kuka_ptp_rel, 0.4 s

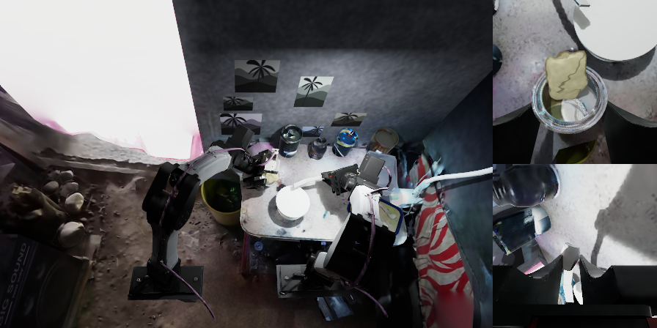R joints -29 80 43 -17 -24 52, 322 -299 92, 66 9 -74, -71 -25 -66, 22. L joints -31 113 78 -28 45 62, 324 -82 73, -10 -77 -63, -98 20 -9, 71. Camera -124 8 975, 49 -3 -87, -2 -100 2

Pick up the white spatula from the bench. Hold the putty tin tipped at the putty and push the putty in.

R: PTP_REL {A1 4.75, A2 5.85, A3 9.28, A4 -12.76, A5 14.11, A6 7.87}
R: GRIP(0.0)
L: PTP_REL {A1 0.19, A2 -5.29, A3 -19.46, A4 36.39, A5 -3.15, A6 -22.20}
L: GRIP(29.8)
